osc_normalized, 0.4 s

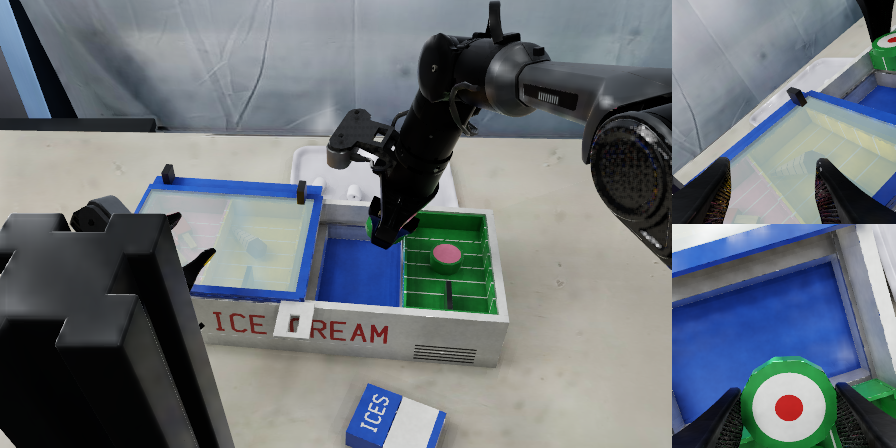R 376 -94 122, 14 23 -96, 95 -32 6, 47. L 295 123 162, 86 -47 -18, -49 -71 -50, 45. Camera -157 -48 592, 75 2 -66, 3 -100 0

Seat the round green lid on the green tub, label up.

[-0.050, -0.135, 0.016, 0.076, -0.032, -0.441, 0.95, 0.000, 0.000, 0.000, 0.000, 0.000, 0.000, 0.07]
